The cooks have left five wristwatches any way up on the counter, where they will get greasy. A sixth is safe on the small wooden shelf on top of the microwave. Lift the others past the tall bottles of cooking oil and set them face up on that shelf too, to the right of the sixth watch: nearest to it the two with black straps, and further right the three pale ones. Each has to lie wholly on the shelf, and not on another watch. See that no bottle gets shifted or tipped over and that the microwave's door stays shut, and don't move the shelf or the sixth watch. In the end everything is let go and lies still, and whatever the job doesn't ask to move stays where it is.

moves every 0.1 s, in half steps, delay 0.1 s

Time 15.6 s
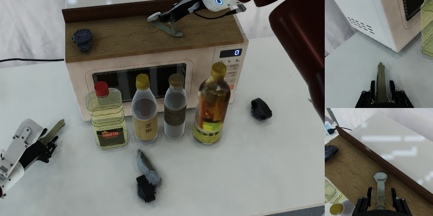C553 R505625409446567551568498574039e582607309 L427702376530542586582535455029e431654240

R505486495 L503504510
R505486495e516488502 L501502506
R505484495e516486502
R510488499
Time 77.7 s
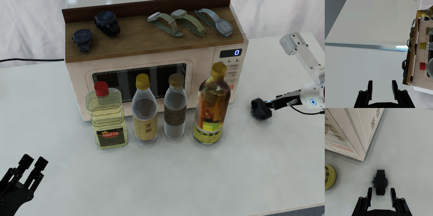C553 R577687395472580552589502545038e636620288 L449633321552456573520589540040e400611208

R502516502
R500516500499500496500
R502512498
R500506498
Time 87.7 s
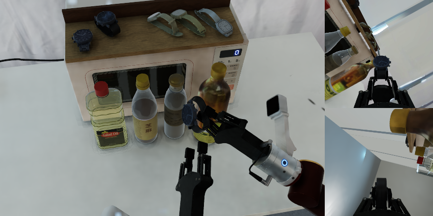C553 R521639350418454534459589522023e631649267 L519641333511482598542412479040e440664227

L502500512
L504500515502496502500
L504500515e518508499
L502500514
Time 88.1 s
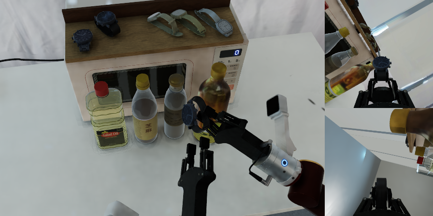C553 R521639350418454534459589522023e631649267 L520641335510482598544412479040e442665228

L500502514
L502502512
L502498512
L502498514
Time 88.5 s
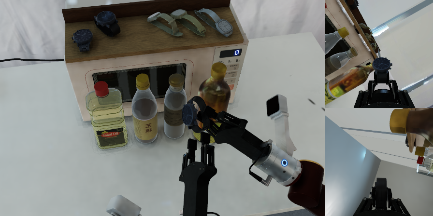C553 R521639350418454534459589522023e631649267 L520641337509482598544412480040e444665229

L502498514
L500498514
L500500514
L500498512
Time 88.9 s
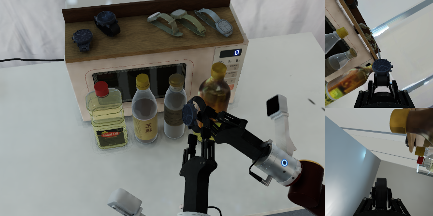C553 R521639350418454534459589522023e631649267 L521640340509482598544412480040e444665231

L502498514
L502498516
L502498514
L501500506
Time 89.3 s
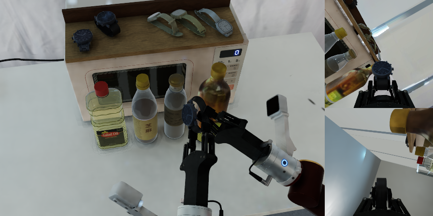C553 R521639350418454534459589522023e631649267 L521640343509482598544412480040e445665232

hold
hold
hold
L500502502500500502460
L500502502498500502460
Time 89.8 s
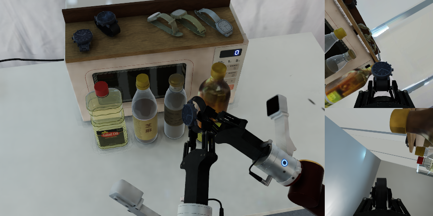C553 R521639350418454534459589522023e631649267 L521640343509482598544413480033e445665233

L498500500500498500473
L498500500500498500480
L500500500500500500480
L500500500500500500480
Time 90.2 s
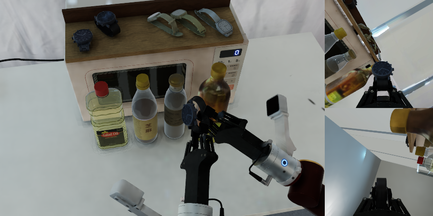C553 R521638350418454534459588522023e631649267 L521640343509482598544413480021e446665233

L500502500
L500500500
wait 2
R500502500500500500519
R500502500500500500519
R500502500500500500516
hold
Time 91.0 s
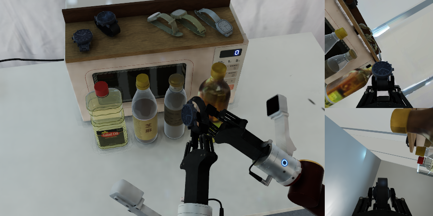C553 R521638350418453533459588522038e631649267 L521640343509482598544413480021e445665233

hold
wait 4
R508504497
R519510493
R536522487
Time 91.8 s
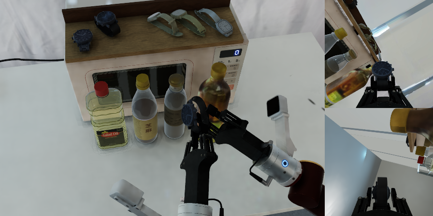C553 R522639349418453533458588522040e632649267 L521640343509482598544413480021e445665233

R549530481
R563524483500500502500 L489494519494498511490
R572516488499498504500 L477486537489496523490
R561510495 L472474538493496521490
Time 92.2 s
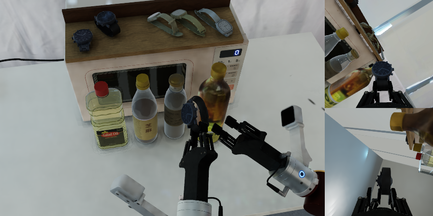C553 R533643345419451532456587522040e637646263 L520641346509487599550415484021e445664234

R561502499 L475472537493496519490
R569494498498502498500e536474475 L474480541491496523490
R565492499497502495500 L475476537493496521490
R563492495 L474478539493496521490
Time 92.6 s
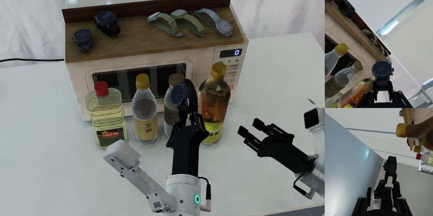C553 R546643345418452533457588521040e643641260 L515637354508495600563423491021e441660242

R568490491502502498500 L476478541491498523490
R564492493 L474478539491496521490
R535496497 L469476546490494525490e501478536
R510500499 L468476556488494531490e504472545
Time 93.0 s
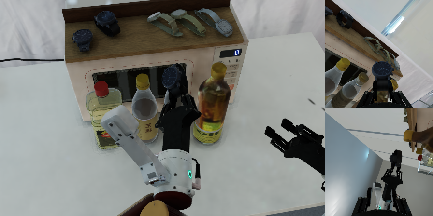C553 R558641343418453533458588522040e648636256 L510633363506505600578437499021e439654250

Re497508490 L461470561487494533490
Re497510490 L463468561487494533490
L461466561487494533490
L463468559485494532490
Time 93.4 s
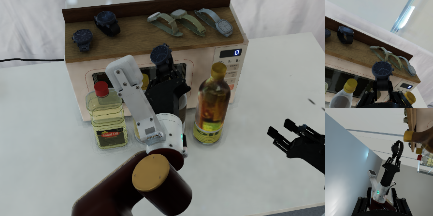C553 R558642343418453533458588522040e648636255 L504630373500516599589455507021e440648259

L459468559487494533490e516460547
L460468557487494533490e518462541
L471482534493496517490
L476482529494496515490
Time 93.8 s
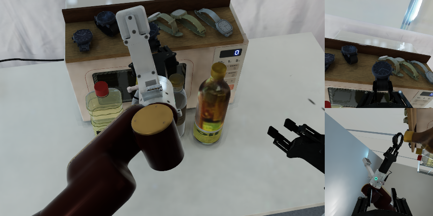C553 R559641343418453534458588522041e649636255 L497625384493524597596477513021e442639269

L475490533491496523490
L477482533493496521490
Re495510491 L487494518496498512490
Re495510491 L492498515497498508490e515498508
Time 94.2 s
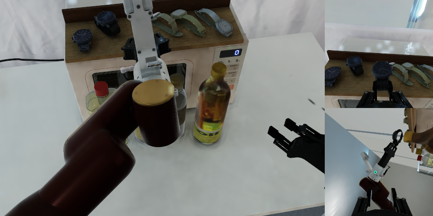C553 R559641343418453534459588522041e648636255 L492622390487528595598490516021e443634273

L491504519495498509490e519498511
L491502519495498507490
L488500516497498508490
L492498515497498508490
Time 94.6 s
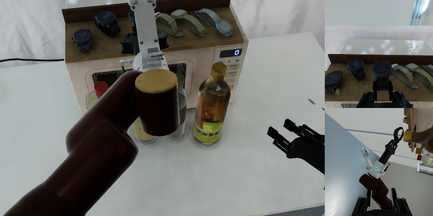C553 R558642343418453534458588522041e648637254 L491622393485530594598497517021e446632275

L494502513497498508490
L494500513497500508490
L494500513497500508490
L495500507e512504504
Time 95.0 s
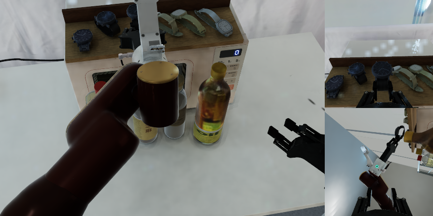C553 R559641344418453534458588522041e648637254 L489622396483531594598502518021e447630276

Le510508499
L500504500
hold
hold
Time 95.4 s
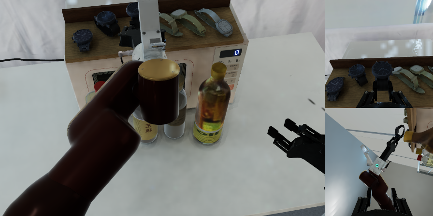C553 R559641343418453534458588522041e648637254 L489622397482531593598504518021e448631277

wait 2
L498506502
L499512504
L499512504498500498490
L500516502
L501516504
L499514504
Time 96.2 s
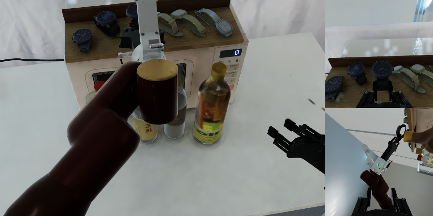C553 R559641343418453534458588522041e648637254 L489625398482532593598502518021e448631277

L500514502
L502516502498502500490
L500514502e509514495
L498514502e509514495
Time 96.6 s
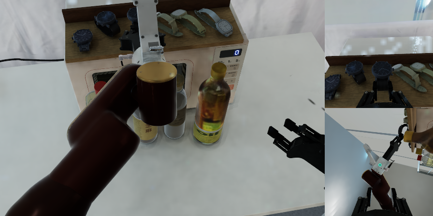C553 R559641343418453534458588522041e648637254 L489627398483532593599503517021e448632276

L502518500
L500514502
L500514502
L500516502
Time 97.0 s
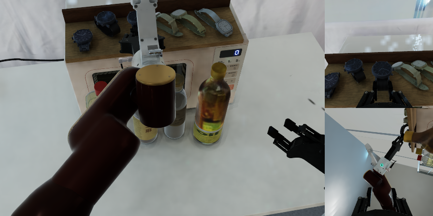C553 R559641343418453534458588522041e648637254 L489629399483533593599502517021e449634275

L500514500
L500510500
L498508500
L498512500
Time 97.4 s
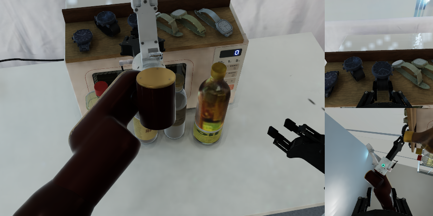C553 R559641343418453534458588522041e648637254 L489631399483533593599502517021e449634275

L500514500
L500512500
L500512502
L500510500
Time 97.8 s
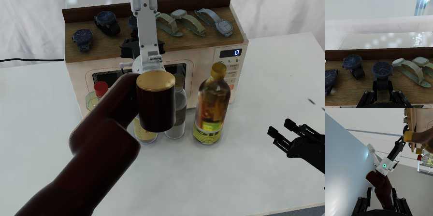C553 R559641343418453534458588522041e648637254 L489633399483532593599502517021e449635275

L500508500
L500508498
L500508498
L500508498
L500508498
L500508500
L500500500
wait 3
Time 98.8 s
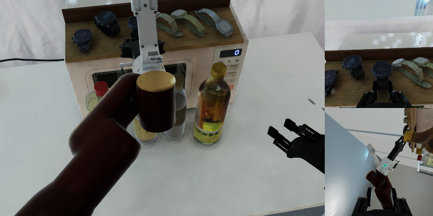C553 R559641343418453534458588522041e648637254 L489633399483532593599503517021e449635275

hold
L500500500500500500526
L500500500500500500526
L500500500502500500522
L500498500502500500506
hold
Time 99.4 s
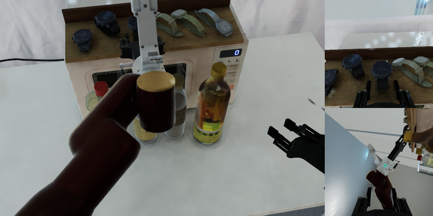C553 R559641343418453534458588522041e648637254 L489633399483532593599503517046e449635275

L500496500
L500496500
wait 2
L501492494
L504484486
L506474475
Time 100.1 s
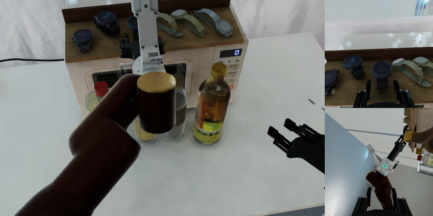C553 R559641343418453534458588522041e648637254 L489632398483532593599503517046e448635274

L507468467
L511480451496512497500
L517498440495524495500
L510516443494524497500e458532456
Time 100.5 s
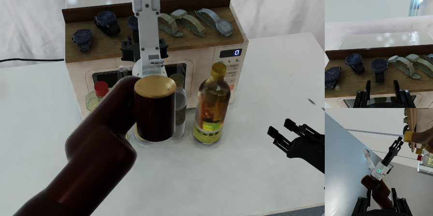C553 R559641343418453534458588522041e648637254 L491628390489534594599502511046e445636272

L511526451492522497500e469530461
L510528459492518497500
L501514476496510499500
L503512480496508499500
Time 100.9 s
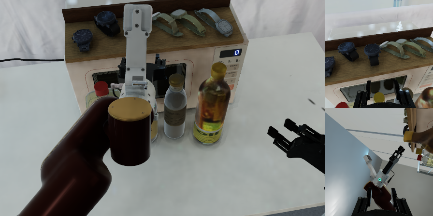C553 R559641343418453534458588522041e648637254 L493632381503538592600501496046e438641265

L503514478496510497500
L501514480496510499500
L500512484496508499500
L502508486498506500500
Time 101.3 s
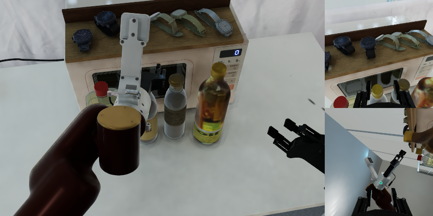C553 R559641343418453534458588522041e648637254 L494635377510540591599501489046e434641262

L502508488498506500500
L502508486498506500500
L500508488498506500500
L501508490
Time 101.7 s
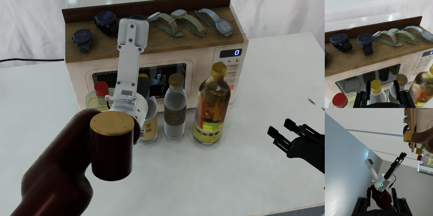C553 R559641343418453534458588522041e648637254 L495636374514541590599500484046e431641259

L499504496
hold
hold
hold
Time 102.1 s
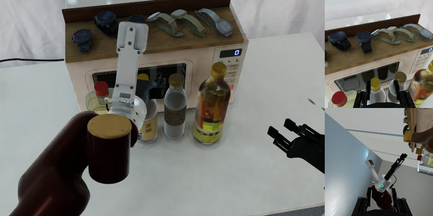C553 R559641343418453534458588522041e648637254 L495637373515542590599500484046e431641259

hold
hold
hold
hold
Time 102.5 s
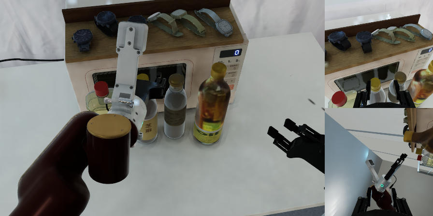C553 R559641343418453534458588522041e648637254 L494637373515542590599500484046e431641259

hold
hold
hold
hold
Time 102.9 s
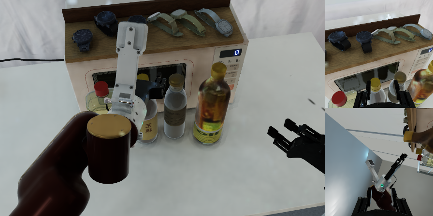C553 R559641343418453534458588522041e648637254 L494637373515542590599500484046e431641259

hold
hold
hold
hold
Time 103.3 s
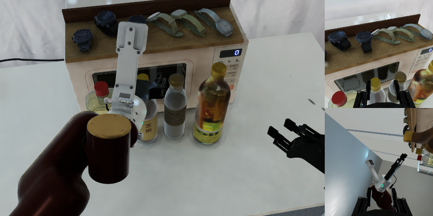C553 R559641343418453534458588522041e648637254 L494637373515542590599500484046e431641259

done
